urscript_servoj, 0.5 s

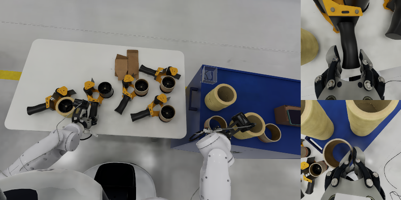R joints -115 -55 132 -129 -57 53 70, 253 -587 230, 34 -56 -75, -86 -51 -1, 5. L joints 72 -72 -41 -99 65 35 -41, 384 32 39, 61 -23 -76, -23 -97 12, 54. Camera 154 -205 934, 34 -8 -94, -3 -100 8
servoj([-2.0157, -0.9618, 2.3015, -2.2440, -0.9893, 0.9304, 1.2284]) # right
rq_move(245) # right
servoj([1.2592, -1.2524, -0.7196, -1.7220, 1.1329, 0.6060, -0.7212]) # left
rq_move(136) # left

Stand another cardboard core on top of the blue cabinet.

servoj([-1.9410, -1.0664, 2.2406, -2.1984, -1.0774, 0.8565, 1.1981]) # right
rq_move(201) # right
rq_move(227) # left
